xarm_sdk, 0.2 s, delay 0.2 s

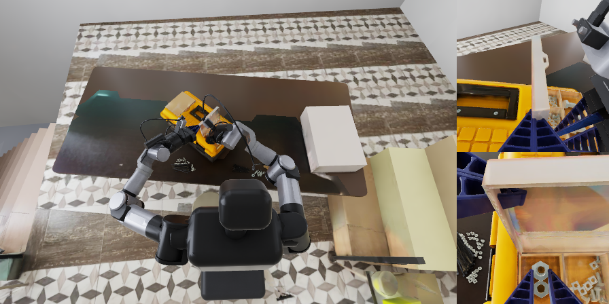R 543 115 236, 45 52 -73, 75 -66 0, 16. L 558 158 313, 69 -67 -25, -66 -74 14, 2. Camera -43 35 1336, 40 -2 -92, -3 -100 1
right.set_servo_cartesian([543.0, 115.0, 236.0, -179.9, -43.1, 48.8])
right.set_gripper_position(131)
left.set_servo_cartesian([558.0, 157.8, 312.8, 151.5, -73.2, -14.6])
left.set_gripper_position(15)

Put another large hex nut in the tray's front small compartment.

right.set_servo_cartesian([545.7, 117.0, 215.9, -180.2, -42.9, 49.0])
right.set_gripper_position(0)
left.set_servo_cartesian([558.2, 157.9, 312.8, 151.6, -73.2, -14.6])
left.set_gripper_position(0)
